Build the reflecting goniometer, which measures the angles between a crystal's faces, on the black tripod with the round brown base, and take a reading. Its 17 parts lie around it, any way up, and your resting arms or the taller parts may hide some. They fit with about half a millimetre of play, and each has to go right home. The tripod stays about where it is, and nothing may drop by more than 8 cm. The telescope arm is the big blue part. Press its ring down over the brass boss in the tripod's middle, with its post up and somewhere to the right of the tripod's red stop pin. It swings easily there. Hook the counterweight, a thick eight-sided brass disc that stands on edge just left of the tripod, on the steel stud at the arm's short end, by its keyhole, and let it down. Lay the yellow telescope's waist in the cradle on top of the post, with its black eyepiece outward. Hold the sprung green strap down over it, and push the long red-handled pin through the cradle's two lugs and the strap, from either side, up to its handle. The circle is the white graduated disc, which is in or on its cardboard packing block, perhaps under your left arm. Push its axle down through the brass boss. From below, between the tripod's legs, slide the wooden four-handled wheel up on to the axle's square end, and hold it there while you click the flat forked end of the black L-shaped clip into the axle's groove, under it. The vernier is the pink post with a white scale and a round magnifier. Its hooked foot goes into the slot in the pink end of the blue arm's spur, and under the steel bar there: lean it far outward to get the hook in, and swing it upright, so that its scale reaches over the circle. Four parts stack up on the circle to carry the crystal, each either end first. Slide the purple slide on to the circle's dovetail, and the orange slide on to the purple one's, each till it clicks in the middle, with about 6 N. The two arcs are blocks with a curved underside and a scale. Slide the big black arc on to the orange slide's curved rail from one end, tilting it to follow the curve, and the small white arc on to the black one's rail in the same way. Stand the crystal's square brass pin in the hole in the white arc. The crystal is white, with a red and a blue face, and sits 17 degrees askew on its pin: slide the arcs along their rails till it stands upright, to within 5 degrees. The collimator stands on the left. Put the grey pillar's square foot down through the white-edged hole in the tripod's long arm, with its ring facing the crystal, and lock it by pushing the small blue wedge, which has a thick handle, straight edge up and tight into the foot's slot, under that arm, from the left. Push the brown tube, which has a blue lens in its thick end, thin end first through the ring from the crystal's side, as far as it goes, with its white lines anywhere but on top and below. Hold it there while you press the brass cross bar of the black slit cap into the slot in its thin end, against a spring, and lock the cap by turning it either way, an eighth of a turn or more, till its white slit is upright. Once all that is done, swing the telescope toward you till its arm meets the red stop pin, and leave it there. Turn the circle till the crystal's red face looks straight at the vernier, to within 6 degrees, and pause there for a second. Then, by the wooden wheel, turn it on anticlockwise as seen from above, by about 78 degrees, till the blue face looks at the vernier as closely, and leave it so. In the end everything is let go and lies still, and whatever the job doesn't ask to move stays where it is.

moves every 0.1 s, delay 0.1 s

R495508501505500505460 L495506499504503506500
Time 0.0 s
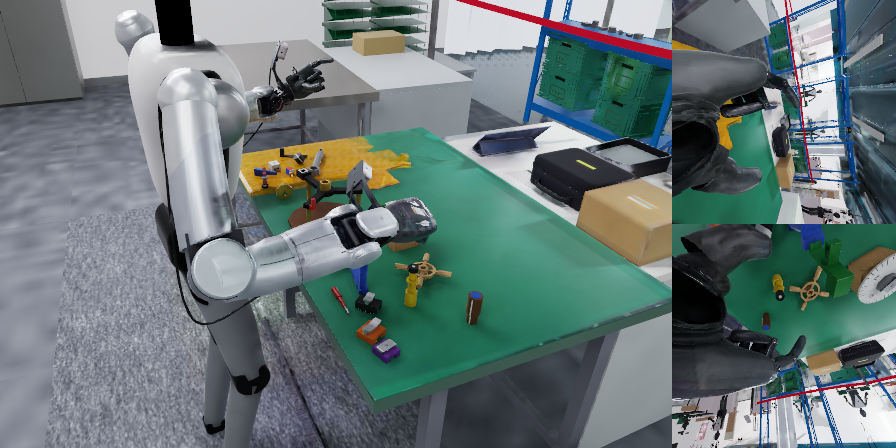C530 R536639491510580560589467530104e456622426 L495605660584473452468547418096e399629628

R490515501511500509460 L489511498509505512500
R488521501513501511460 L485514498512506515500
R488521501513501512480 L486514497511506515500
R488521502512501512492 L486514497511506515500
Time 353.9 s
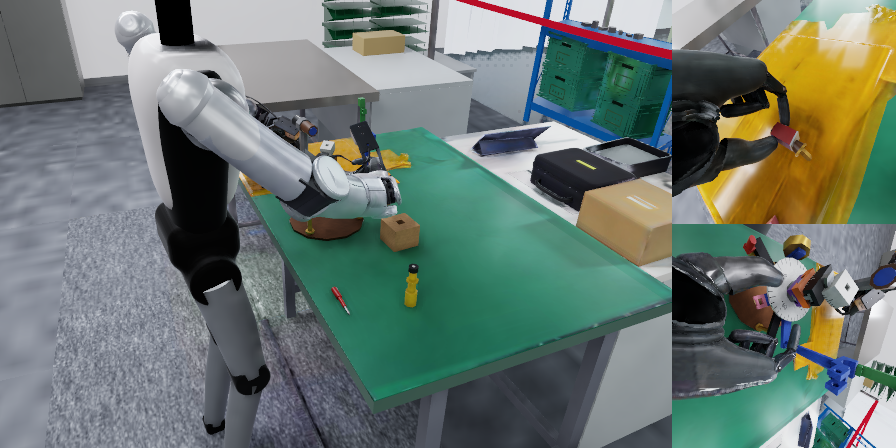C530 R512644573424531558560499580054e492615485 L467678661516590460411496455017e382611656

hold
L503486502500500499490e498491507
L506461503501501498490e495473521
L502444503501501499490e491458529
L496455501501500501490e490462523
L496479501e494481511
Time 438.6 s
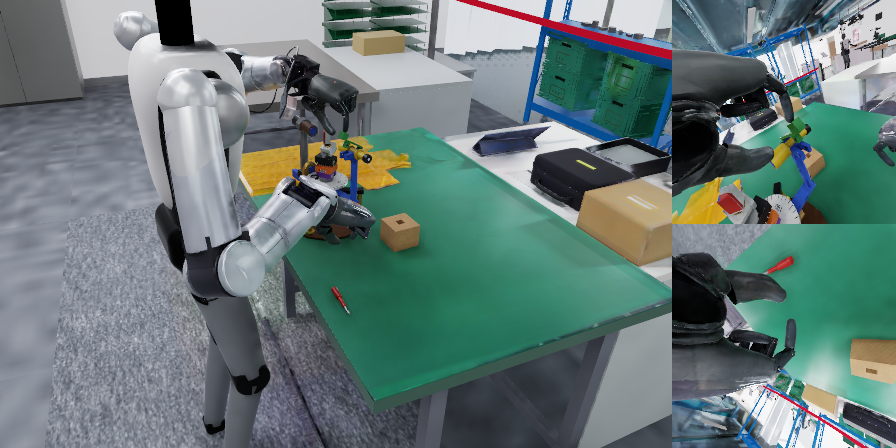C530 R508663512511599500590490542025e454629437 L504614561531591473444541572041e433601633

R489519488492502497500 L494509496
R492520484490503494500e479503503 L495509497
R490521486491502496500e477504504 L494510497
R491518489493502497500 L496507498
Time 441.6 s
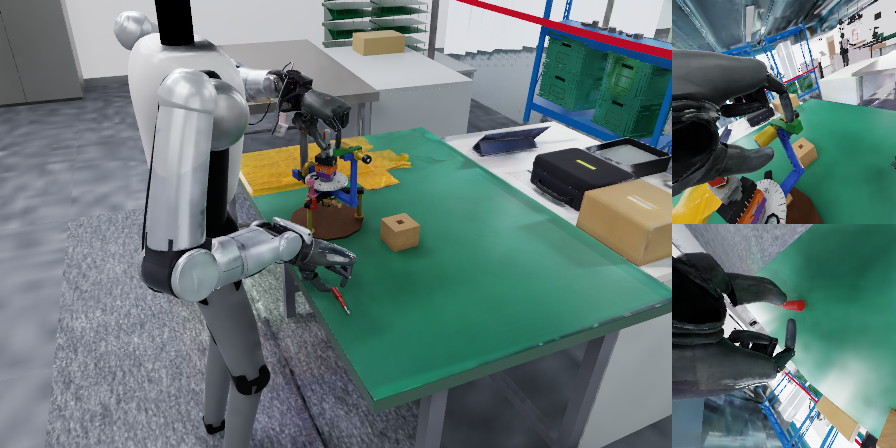C530 R503685499524593474591487539021e435632443 L500622557531591473444541572041e430607631

R502504499
R501503500
R501503500
R500504500
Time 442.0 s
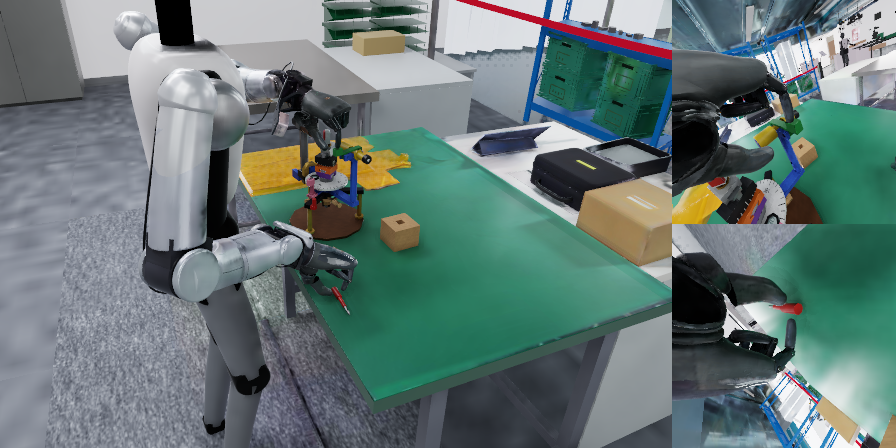C530 R503687498524593473591487539021e435632443 L500622557531591473444541572041e430607631

R500504501
R500502501
hold
hold
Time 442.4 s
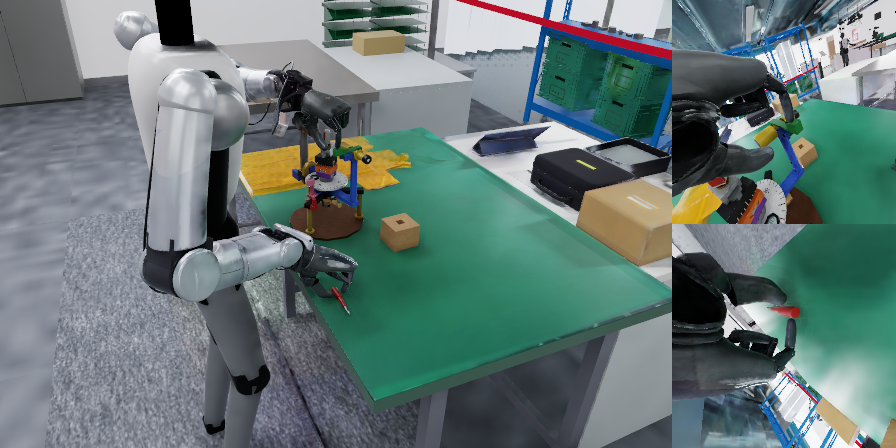C530 R503688498524593473591487539021e435633443 L500622557531591473444541572041e430607631

hold
R500501501
R500502502
R500502501
R499502501
R499502501
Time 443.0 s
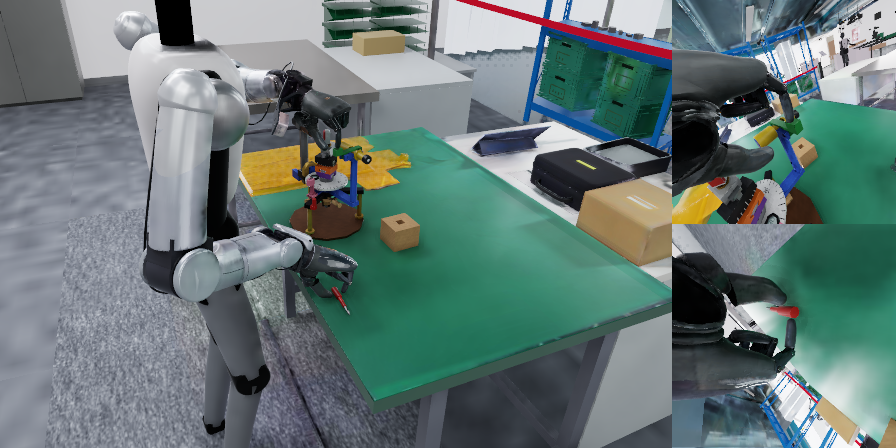C530 R503688498525593473591487539021e435633443 L500622557531591473444541572041e430607631

R499502501
R499502501
R499502501
R499502501
R499502501
R499502501
R499502501
R499502501
R499502501
R499502501
R499502501
R499502501
R499502501500501500491
R499502501500501500491
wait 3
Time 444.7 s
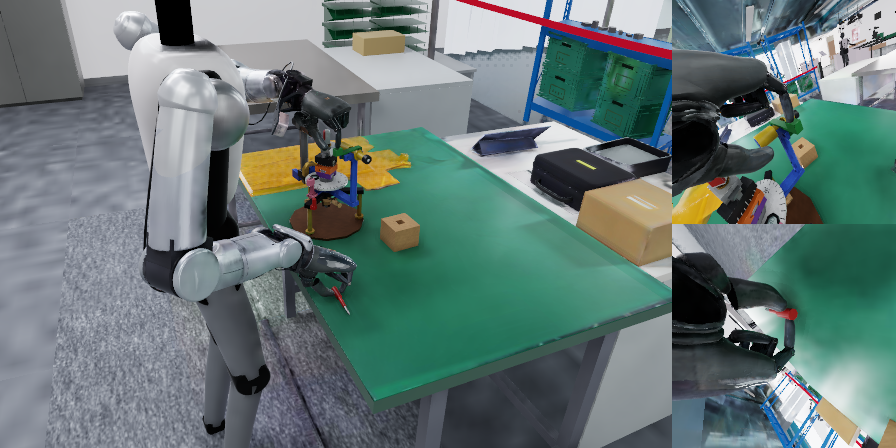C530 R503689499525593473591487538011e435633444 L500622557531591473444541572041e430607631

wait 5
R500500500500500500491
R500500500500500500491
R500500500500500500493
R500500500500500500493
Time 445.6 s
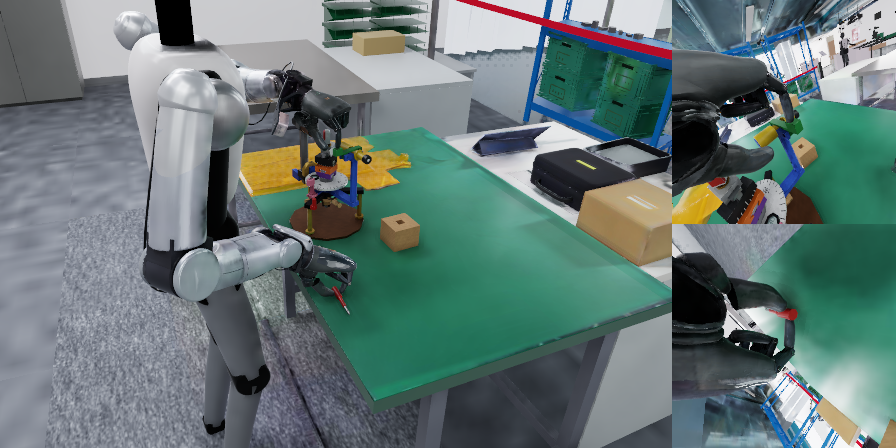C530 R503689499525593473591487538011e435633444 L500622557531591473444541572041e430607631

R500500500500500500493
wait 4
R500492500
R500484500
R501480500
R501480499
R500488499
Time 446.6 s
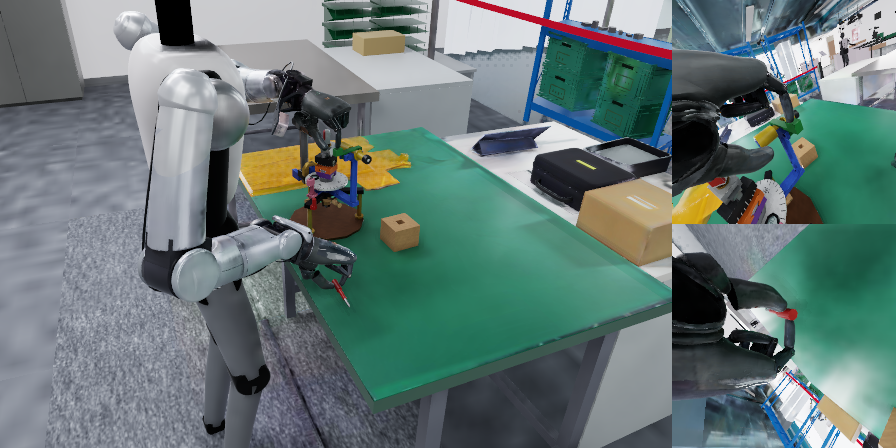C530 R503683499525593473591487538011e435632443 L500622557531591473444541572041e430607631

R500496499
hold
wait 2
R502495502506500505493
R504490506513500510493
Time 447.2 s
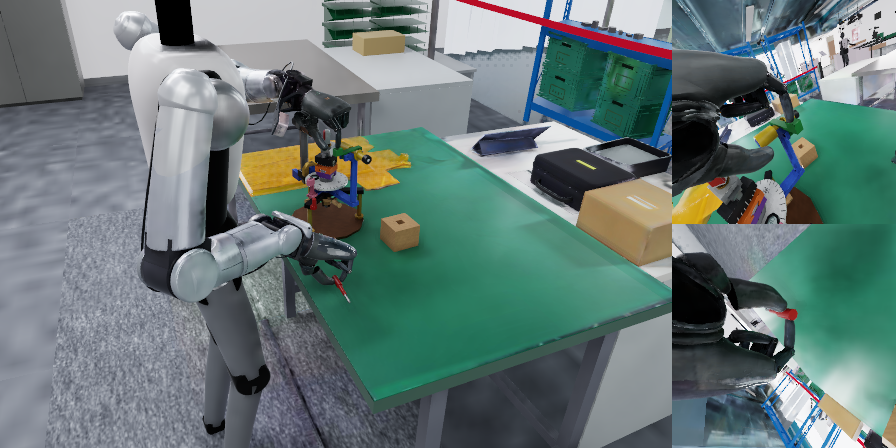C530 R503681499523594475592488538011e435632442 L500622557531591473444541572041e430607631

R507487507516501511493
R508487507516501511493
R507487508515501511493
R507486508516501510493e500504511
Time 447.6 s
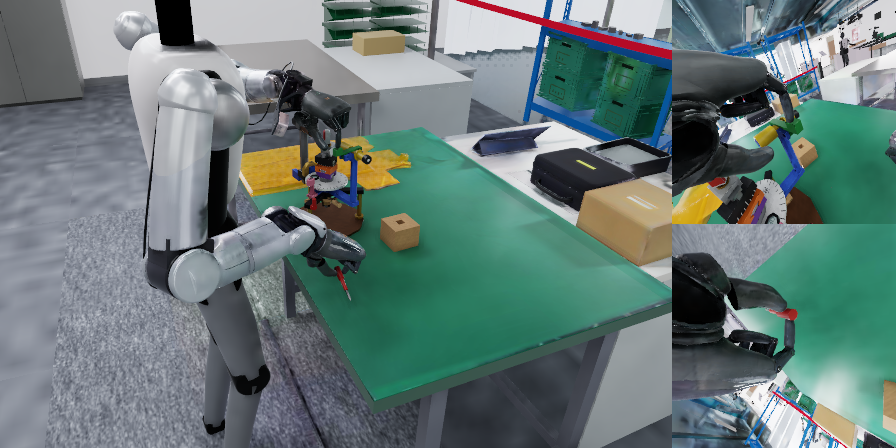C530 R505677502506600496593495535011e436632442 L500622557531591473444541572041e430607631

R507486509516501510493e500505512
R507487509516502511493
R507488508516502511493
R507488508516502511493
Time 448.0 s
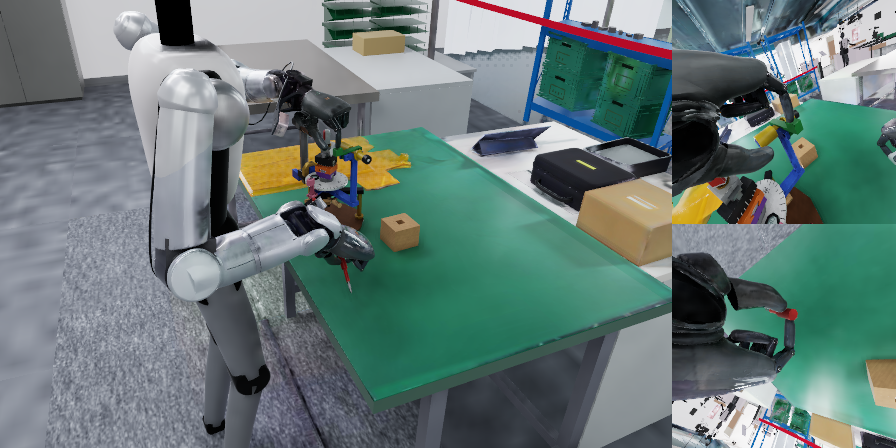C530 R507671506491598519594502534011e438634446 L500622557531591473444541572041e430607631

R507488508516502511493
R507488509517502511493
R507489508516503511493
R507489508516503511493
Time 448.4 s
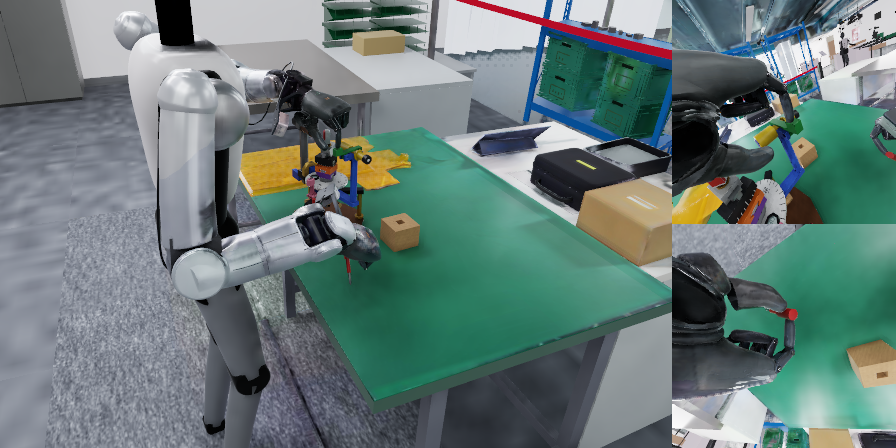C530 R509667509476588542594510533011e440635450 L500622557531591473444541572041e430607631

R506488509516503511493
R506488509516504511493
R506488509517504511493
R506489509517504511493
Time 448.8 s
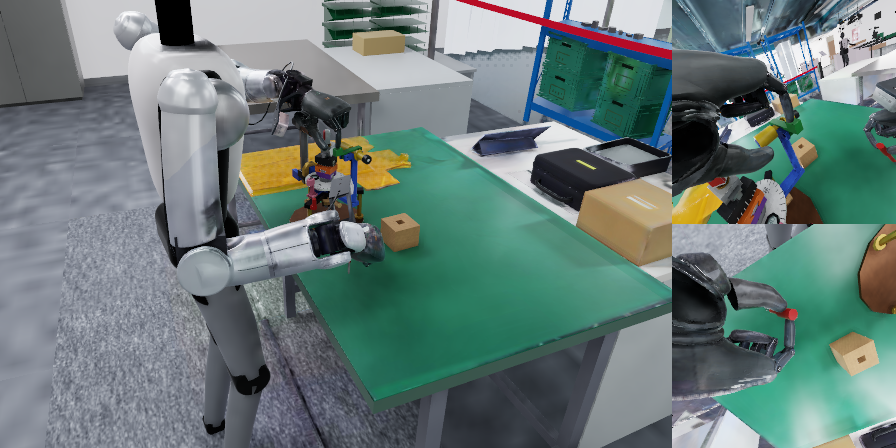C530 R511662512466571562593518532011e443636455 L500622557531591473444541572041e430607631

R506488509516504511493
R506488510516505511493
R507488510516505511493
R506489509516505511493e503501510
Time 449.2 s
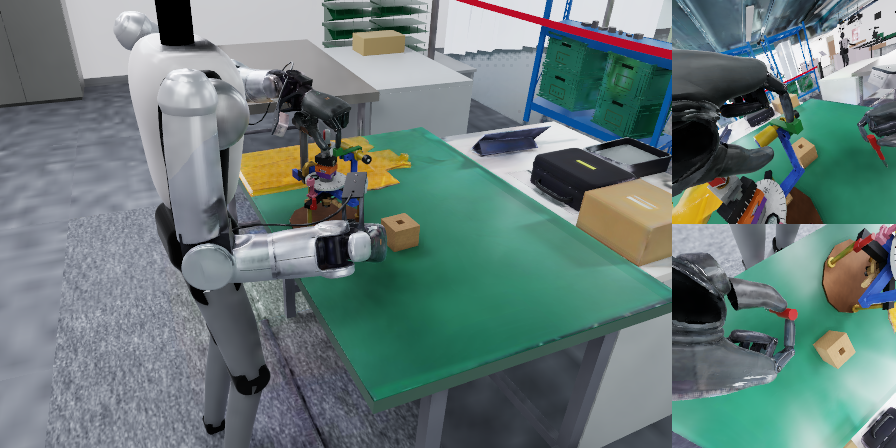C530 R514656516460545580591526531011e444637462 L500622557531591473444541572041e430607631

R506488509516505511493e502500508
R505490509515505511493
R504491508512504509493
R503494506509503507493
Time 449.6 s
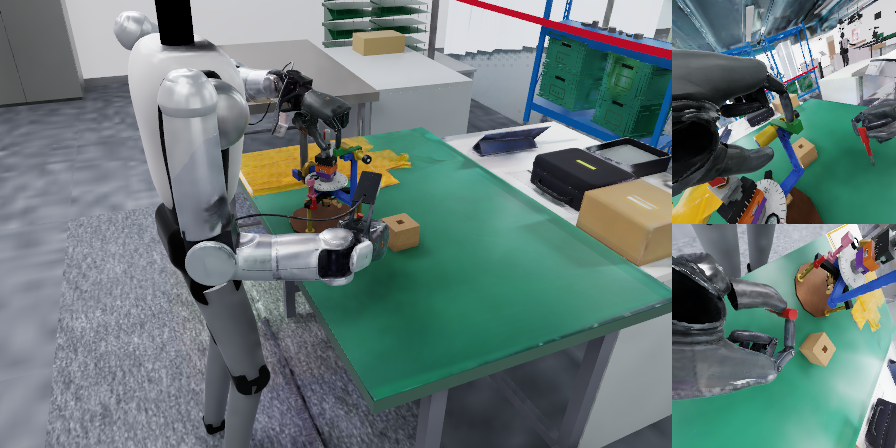C530 R516652519461524589590532531011e445638465 L500622557531591473444541572041e430607631

R503494505508503506493e500500500
R503494505507503506493e499500498
R501496504506502506493
R502496505507503506493
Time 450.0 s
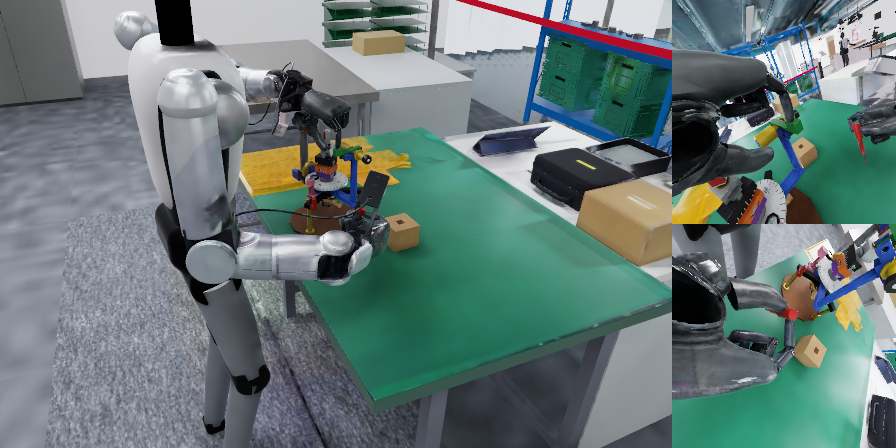C530 R517649521463509593588536531011e445638468 L500622557531591473444541572041e430607631

R503495506508504507493
R503494505508503507493
R503494505508503506493e499500496
R503495505507503506493e498500493
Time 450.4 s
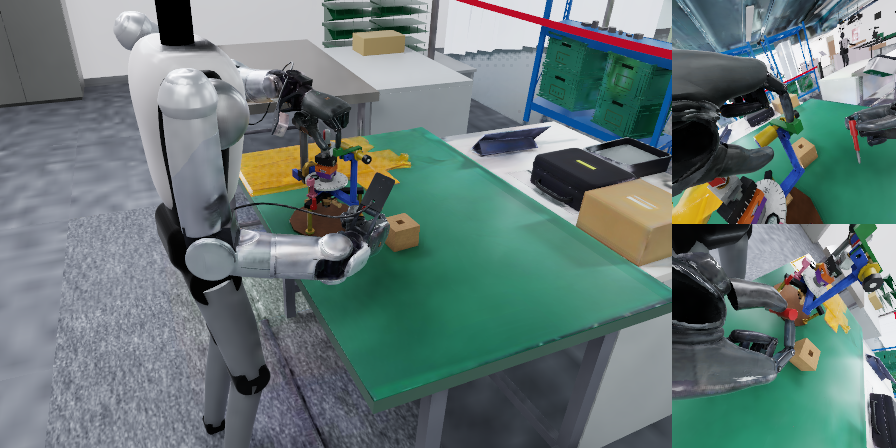C530 R518646523467496594586540532011e444638470 L500622557531591473444541572041e430607631

R500497504506502506493
R501496504507503506493
R502495505507503507493
R502495505507503507493e498500494
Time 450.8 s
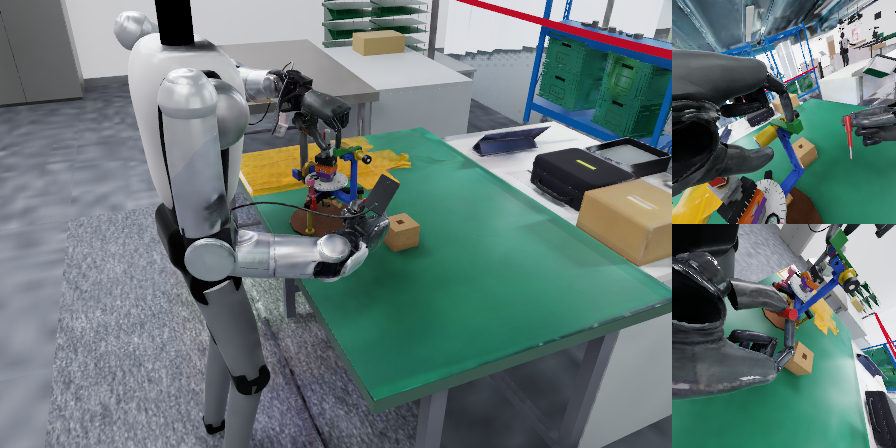C530 R519644524472484595584544532011e443638469 L500622557531591473444541572041e430607631

R503494506507504506493e499500490
R501496505506503506493
R501494505507503506493
R502494505507503507493
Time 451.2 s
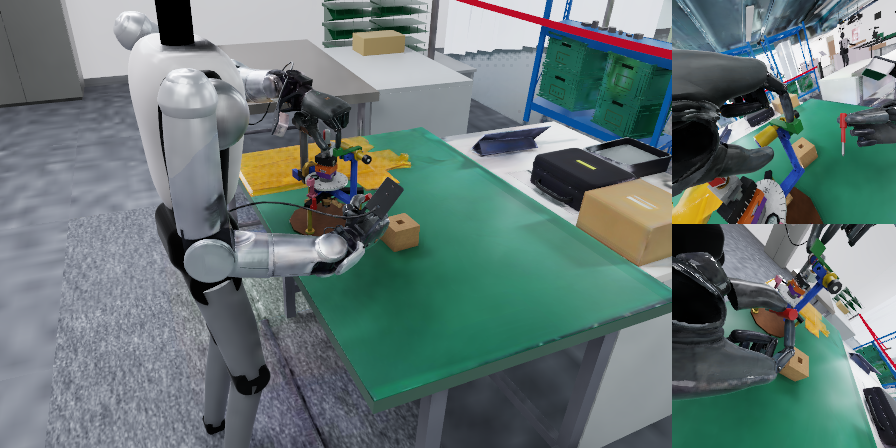C530 R520642526479472594581548533011e442638468 L500622557531591473444541572041e430607631

R502494505507503507493e499500493
R502494505507503506493e500500489
R500497504505502505493
R501496503505502505493
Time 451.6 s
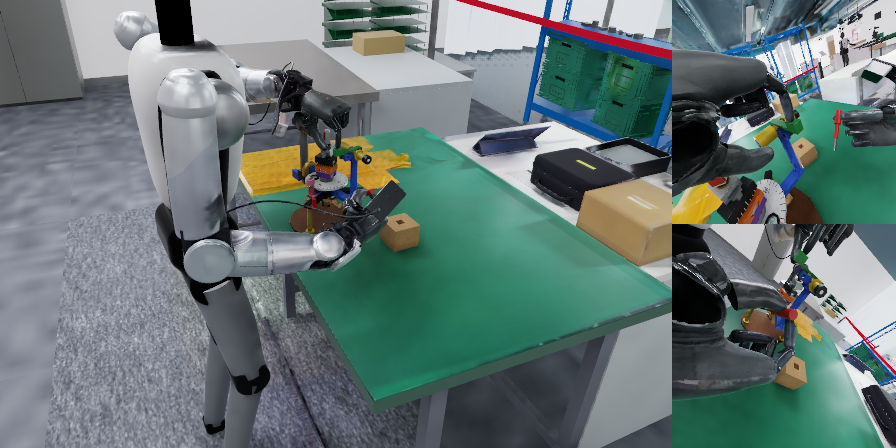C530 R521639528486461591578552534011e442638467 L500622557531591473444541572041e430607631

R501495504505502505493e500500495
R502495504504502504493e501500492
R501497503503501504493
R501496503504502504493
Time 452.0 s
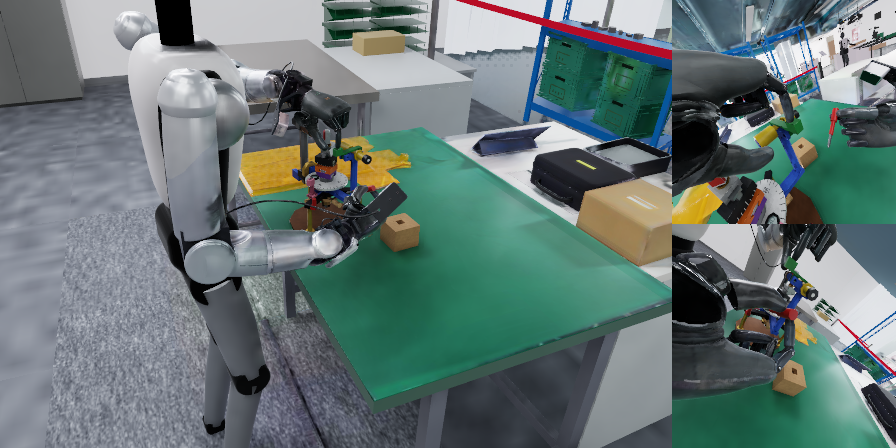C530 R522638529491455589575555536011e441638467 L500622557531591473444541572041e430607631

R501496504505502505493
R501496503505502505493e500500495
R501496503504503505493e501500492
R500496503503502504493
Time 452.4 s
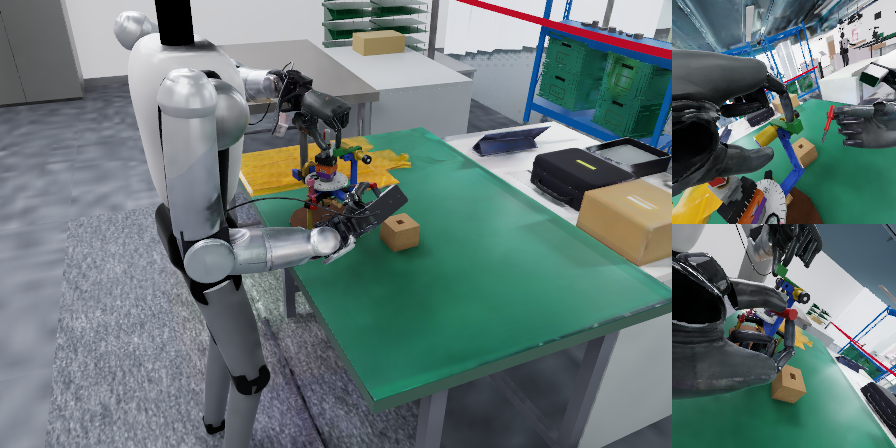C530 R523636530498448586572558537011e440638467 L500622557531591473444541572041e430607631

R501495504504502504493
R502496504505502504493
R501496504505502505493e500500499
R502496503505502505493e501500497
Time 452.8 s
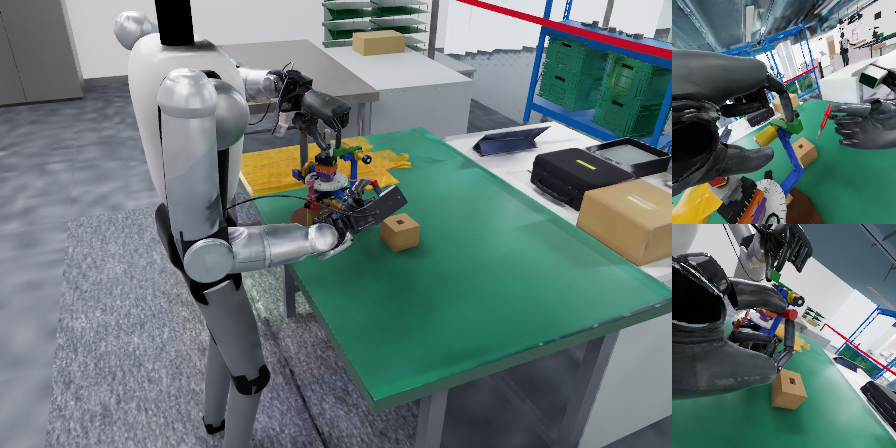C530 R523634531504443582570560538011e440638468 L500622557531591473444541572041e430607631

R501495503504502504493
R502495503504502504493
R501495504504502505493
R501496504504502505493
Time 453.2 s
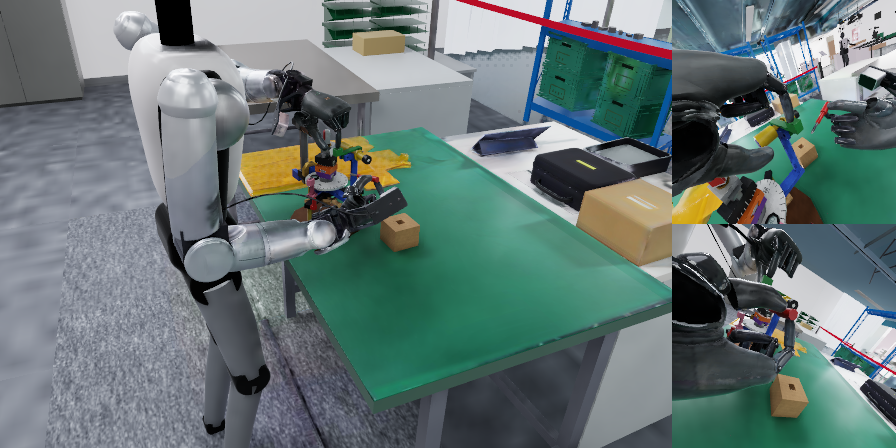C530 R524633532510439579567562540011e439638468 L500622557531591473444541572041e430607631

R501495504505502504493e501500498
R501496504505502505493e502500496
R501496504504502504493
R502495503504502504493
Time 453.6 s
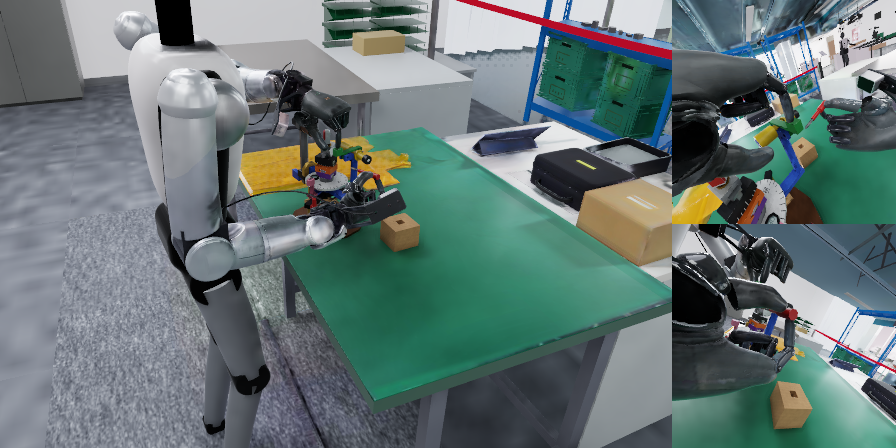C530 R525631534516435574564564542011e439638469 L500622557531591473444541572041e430607631

R502495503504502505493
R501494504505502505493
R501496503503502502493e501500500
Re503500496
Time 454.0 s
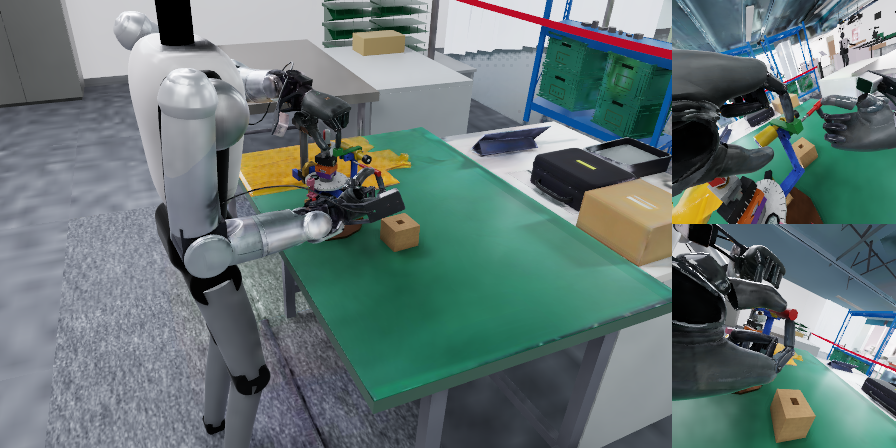C530 R525629535522432570561566544011e438638471 L500622557531591473444541572041e430607631

hold
hold
hold
R498500501
R496500502500501501493
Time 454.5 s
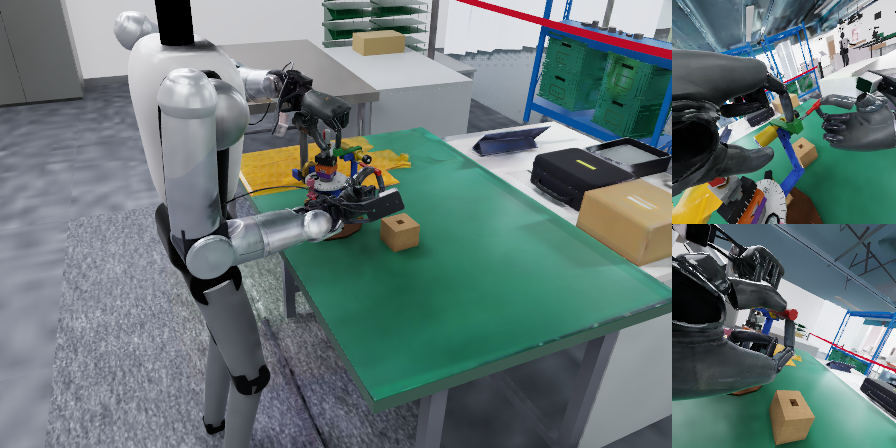C530 R525629535523432570561565544011e438638470 L500622557531591473444541572041e430607631

R494500503
R494500503
R496500502501501501493e500500495
R496499502e501500494
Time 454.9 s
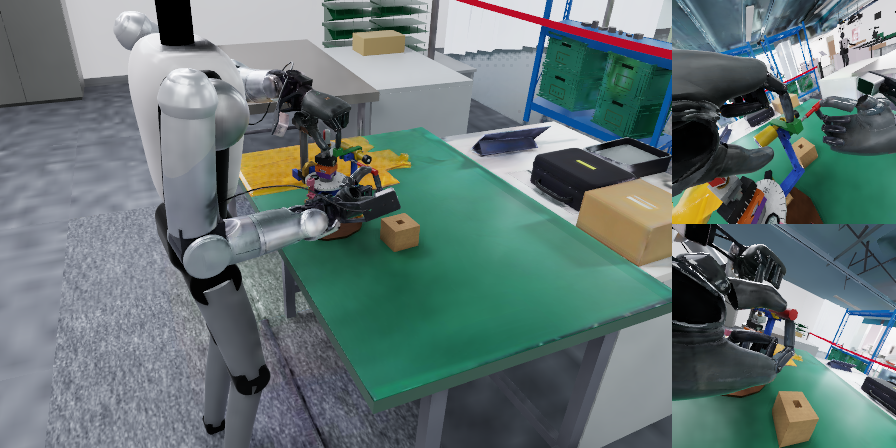C530 R524629536525432569561566543011e437638470 L500622557531591473444541572041e430607631

R495500503
R496500502
hold
hold
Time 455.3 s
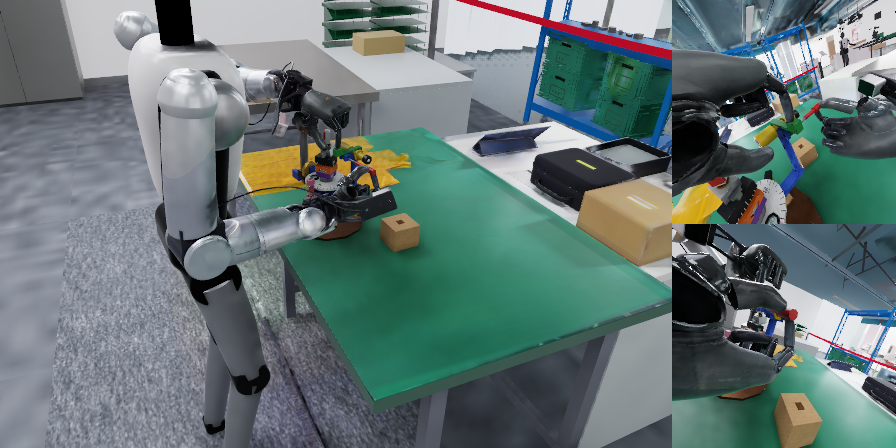C530 R522629537525432569561566543011e437638469 L500622557531591473444541572041e430607631

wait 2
R500499501499501500493
R499499501
R498499502
R498500502
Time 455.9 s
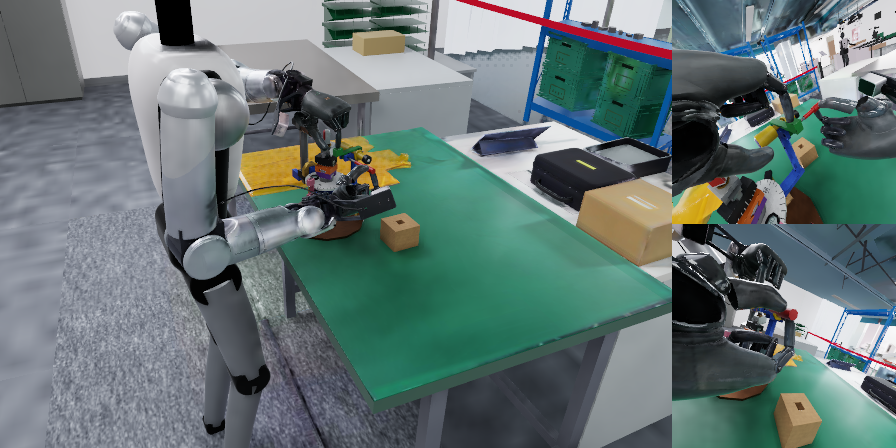C530 R522629537525433569561567542011e436638469 L500622557531591473444541572042e430607631

R499500502
R499500502e504500495
Re504500494
R499500501
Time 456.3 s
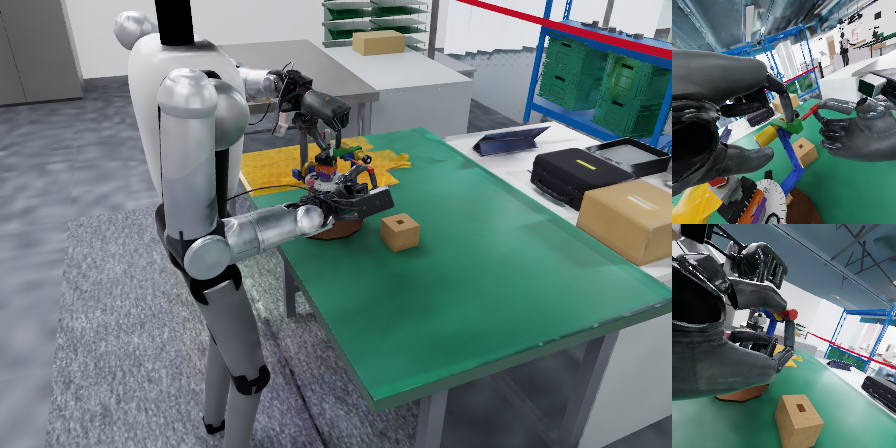C530 R521629538526432569561567542011e437638469 L500622557531591473444541572042e430607631

R499500501
R499499501
R499500501
R499500501
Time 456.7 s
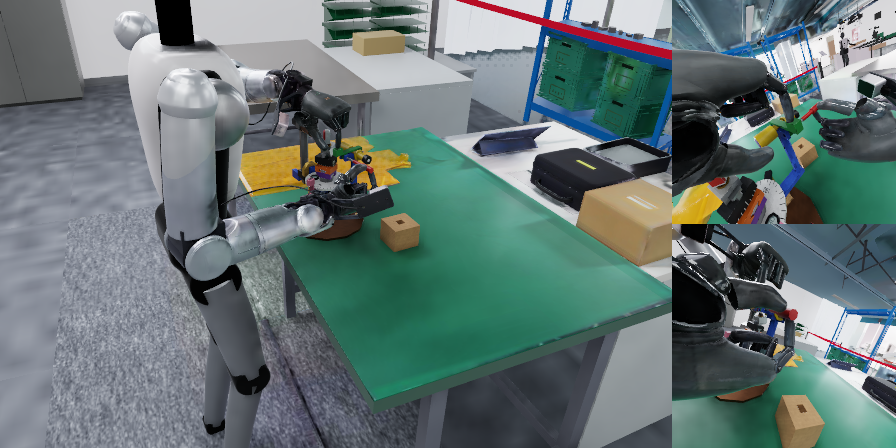C530 R521629538526433569561567542011e437638469 L500622557531591473444541572042e430607631

R498500502
R498500502
R498500503
R498500503
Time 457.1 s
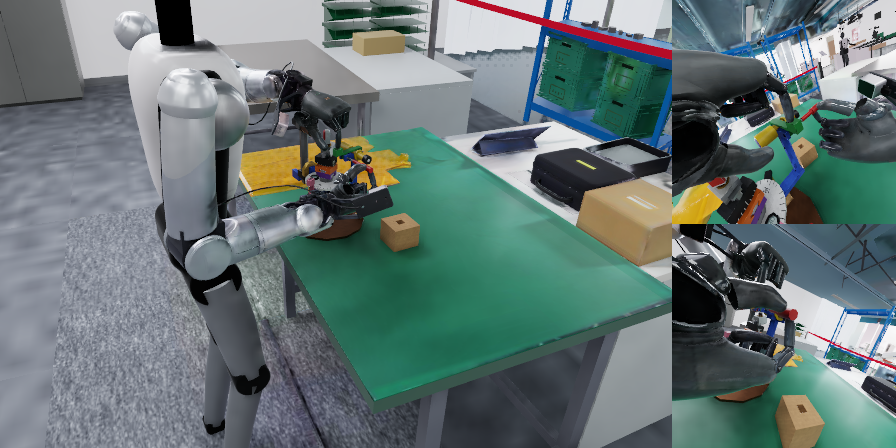C530 R521629539526433569562567542011e437638469 L500622557531591473444541572042e430607631

R498500503
R497500503e503500496
R498500502e503500496
hold
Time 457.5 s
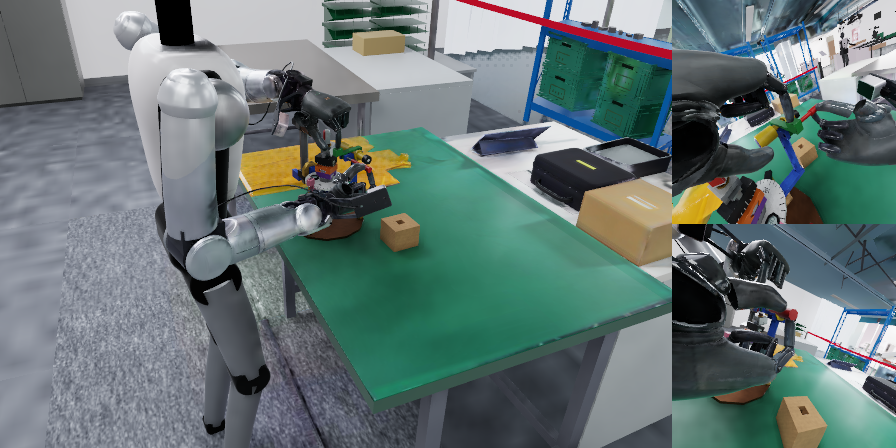C530 R520629539526433569561567542011e437638469 L500622557531591473444541572042e430607631

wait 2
R499499501
R499499502
R498499503
R498500503
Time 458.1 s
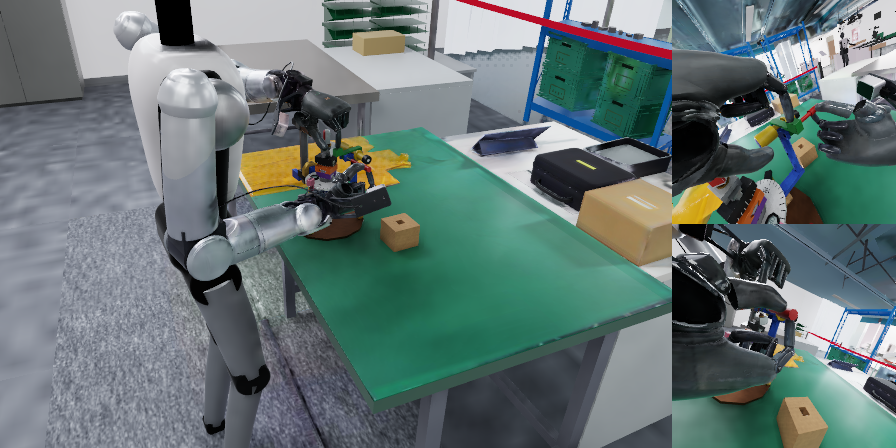C530 R520629540525433569561567542011e437638468 L500622557531591473444541572042e430607631

R498500503
R498500503
R498500502
R498500502
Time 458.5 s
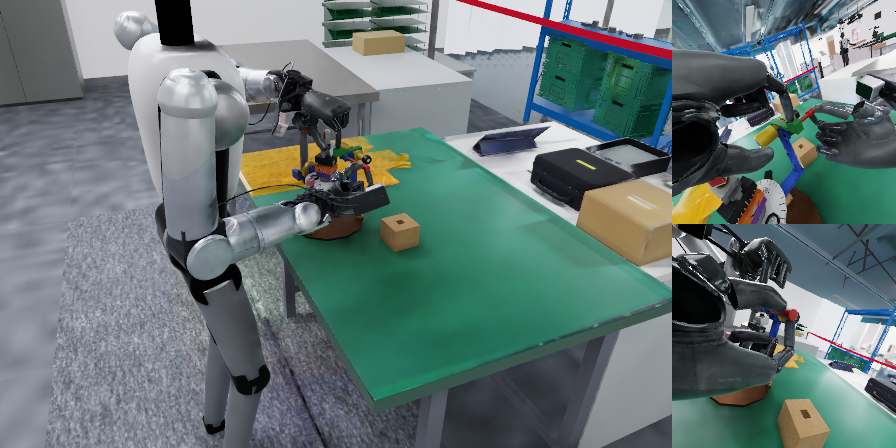C530 R519629541525433569561567542011e437638469 L500622557531591473444541572042e430607631

R498500503
R497500503
R497500503
R498500503e502500497
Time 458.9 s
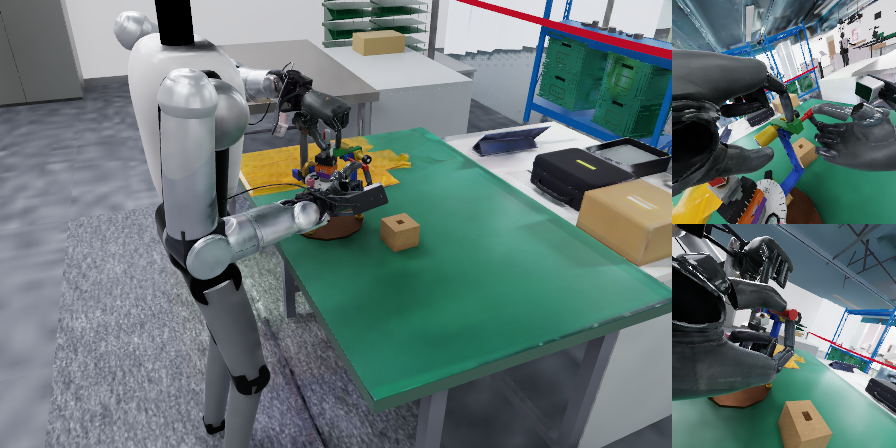C530 R518629542525433569562567542011e437638469 L500622557531591473444541572042e430607631

R498500503e503500496
R498500502
hold
R499500501
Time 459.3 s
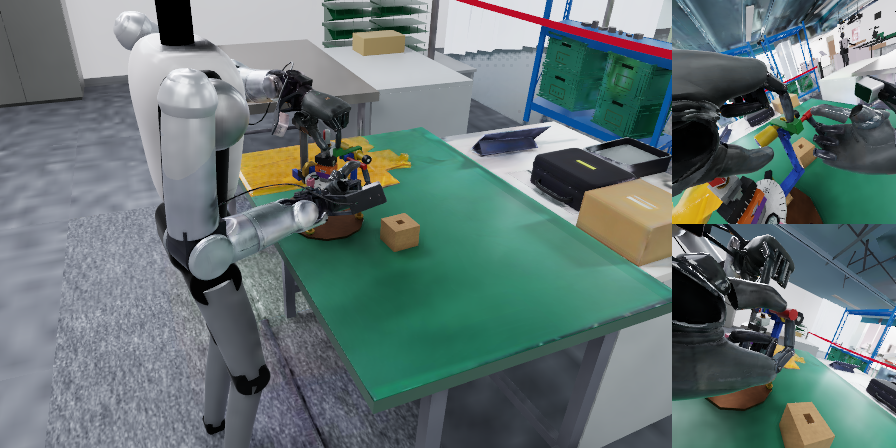C530 R518629543526433569561567542011e437638469 L500622557531591473444541572042e430607631

R498500502
R498500502
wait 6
R499500502
R498500502
R498500502
R498500502
R498500502
R498500502
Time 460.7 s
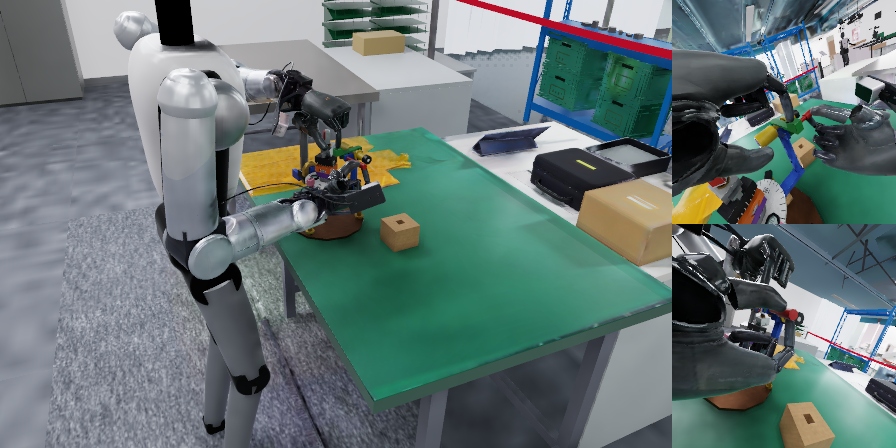C530 R518629543526433569562567542011e437638469 L500622558531591473444541572042e430607631

R498500502
R498500502
R498500502
R498500502
R498500502
R498500502
R498500502
R498500502
R498500502
R498500502
R498500502 L500497500
R499500501 L500495500
L500495500
L500494499
L500493499
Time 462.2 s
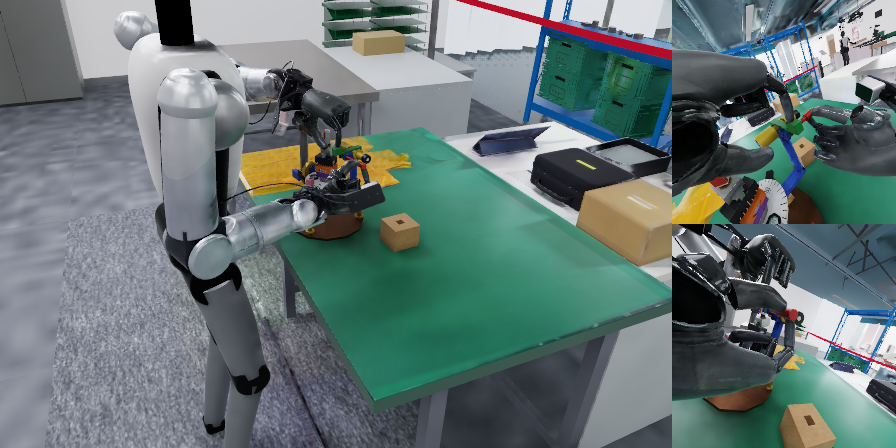C530 R517629543526432569562566542011e437638469 L500622558531591473443540572042e430606631

L501491499
L500491498
L500492498
L500494497
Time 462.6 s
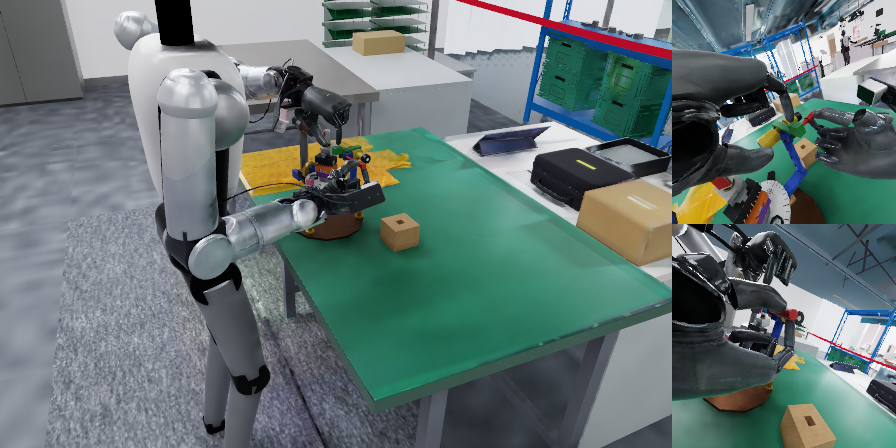C530 R517629543525432569562566542011e437638469 L501620558531592474443540572042e431606631

L500495498
L499496497
L499496497
L500496497
L500497498
L500497498
L500497498
L500497498
L500496498
L500497498
L500498498
L499498498
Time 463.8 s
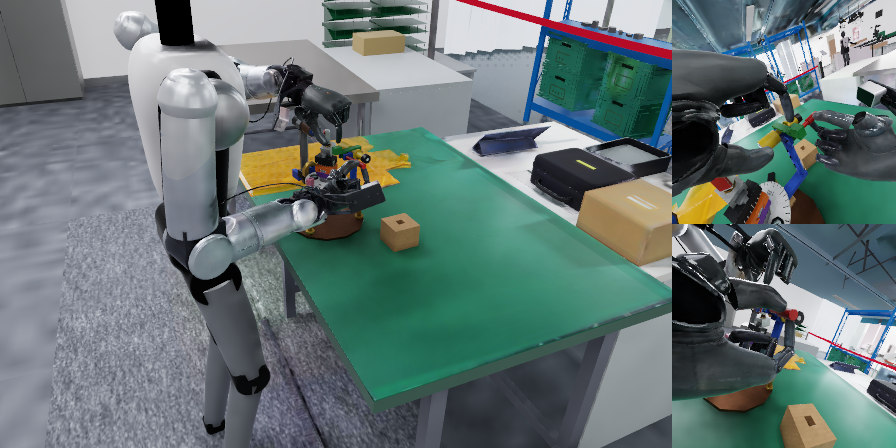C530 R517629543525432569562566542011e437638469 L501619558531591473444540572042e431606631

L499498498
L499498498
L500499499
L500499499
L500499499
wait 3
R500500500500500500514
R500500500500500500513
R500500500500500500510
R500498499
R500498499
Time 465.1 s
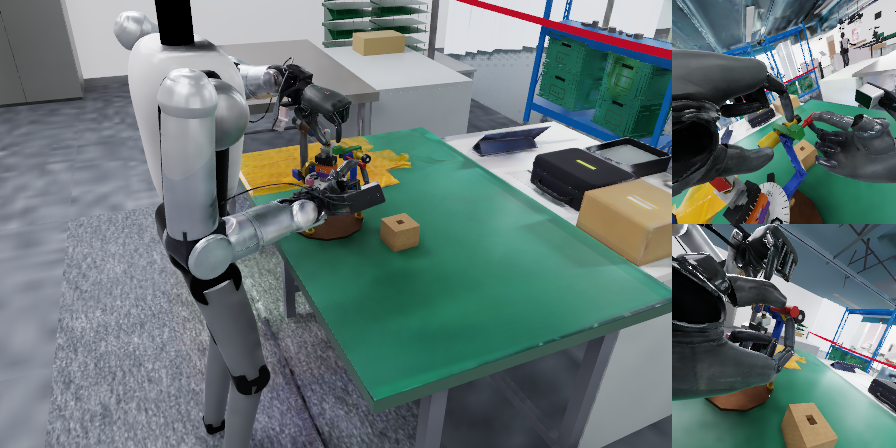C530 R517629543525433569561567542016e437638469 L501619558531591473444541572042e431605631

R501498499
R501498499
R501498500
R501498500
R501498499
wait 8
R499503495 L498487503499499501500
R499506491 L497476506498498502500
R499507493 L499479506
R499507494498498500500 L498488511498497501500
R499507493498496499500 L496493514497496502500
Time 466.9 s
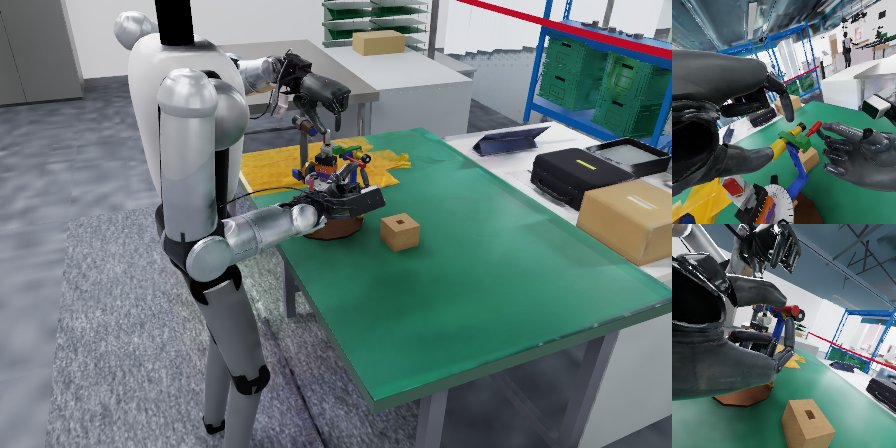C530 R517630541525432569561566543016e437638467 L500612559530591471441541570042e431604632

R500506493498496498500 L495494515497496502500
R500506495498497498500 L495496511497497502500
R500505496498497499500 L497496509498497502500
R500504497 L497498508499497502500
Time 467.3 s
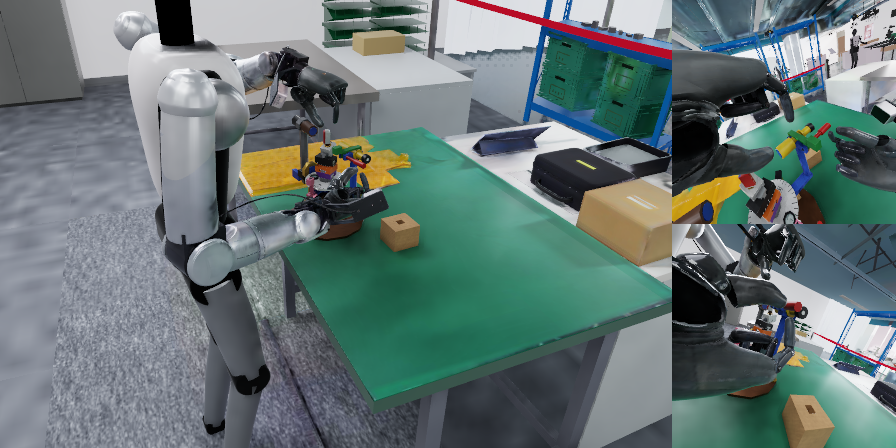C530 R517632538520433572561566544016e438637463 L498609564529590468437543565042e429605635

R500503497499498499500e497500501 L498498507
R500503498e496500503 L498499506499499501500
R500504498499499500500 L498498505499498501500
R499504499 L497499505
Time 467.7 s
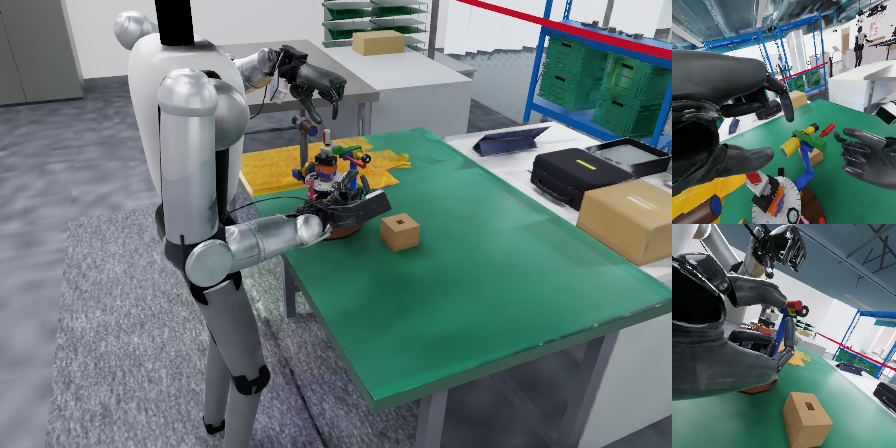C530 R517633537517434573561565545016e438637463 L498608566528590467435543562042e428605636

R499504498499499500500 L497499505499499501500
R499503499 L499500504
R500502499 L499501503
R500502500 L499501502
